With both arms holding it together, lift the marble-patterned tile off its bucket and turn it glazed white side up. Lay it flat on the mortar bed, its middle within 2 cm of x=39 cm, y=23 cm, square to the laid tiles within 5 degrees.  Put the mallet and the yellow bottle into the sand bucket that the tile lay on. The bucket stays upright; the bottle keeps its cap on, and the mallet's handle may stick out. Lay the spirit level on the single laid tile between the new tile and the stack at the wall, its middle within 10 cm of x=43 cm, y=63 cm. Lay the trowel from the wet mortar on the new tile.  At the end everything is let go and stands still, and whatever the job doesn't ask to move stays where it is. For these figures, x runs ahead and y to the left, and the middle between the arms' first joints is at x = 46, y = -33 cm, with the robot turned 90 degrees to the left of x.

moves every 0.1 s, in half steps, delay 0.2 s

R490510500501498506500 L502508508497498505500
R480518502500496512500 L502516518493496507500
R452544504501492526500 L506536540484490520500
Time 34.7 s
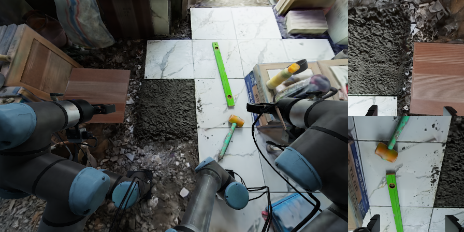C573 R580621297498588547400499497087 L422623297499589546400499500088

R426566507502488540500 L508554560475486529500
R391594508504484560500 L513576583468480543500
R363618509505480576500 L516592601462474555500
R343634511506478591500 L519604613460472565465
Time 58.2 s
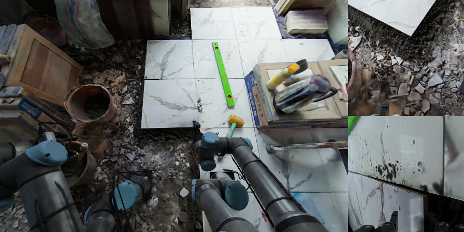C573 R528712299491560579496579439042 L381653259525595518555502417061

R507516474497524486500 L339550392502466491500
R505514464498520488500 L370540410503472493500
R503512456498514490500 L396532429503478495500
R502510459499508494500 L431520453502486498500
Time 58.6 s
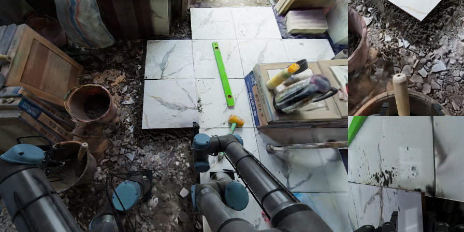C573 R529714297501561579495579439042 L363659247525594522566500425061

R502508461499504496500 L460512471502492500500
R502508469 L479504486
R502506479 L489502494
R502504487 L493500497
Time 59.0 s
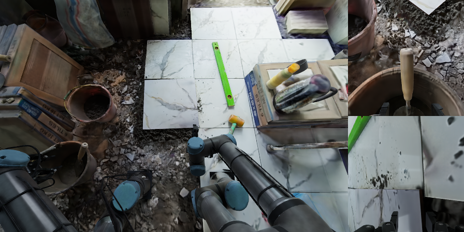C573 R529715293507561579494579439041 L353662240525594525571499430061

R502502491 L496498499
R501502494
R501502496
R501502496
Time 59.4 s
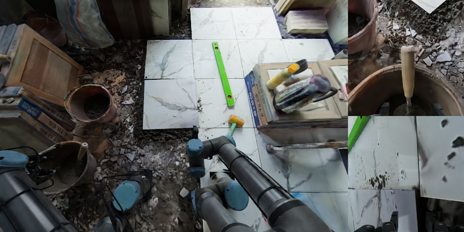C573 R529715291507561579495579439041 L352663240525593525572500430061

hold
hold
hold
hold
hold
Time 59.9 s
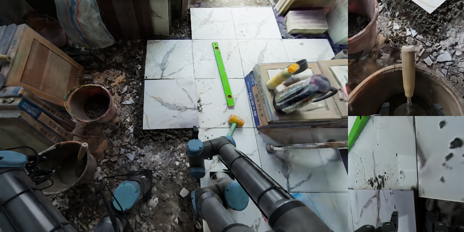C573 R529716291507561579495579439041 L352662240525593526572500430061

hold
R500484500
R500470498
R500446498494500499500
R500424500486500501500
R505396503474508501500
R509370504464516503500
R527372515492548510500
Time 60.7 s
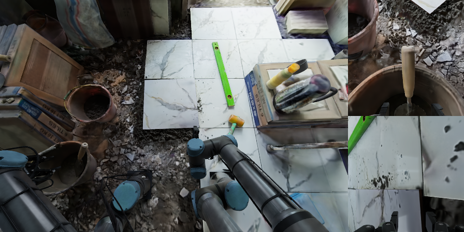C573 R529710290507564577495577437041 L352662240525593526572500430061

R546378523524580516500
R558392525562600522500
R562404524589612529500
R564410516611612535500
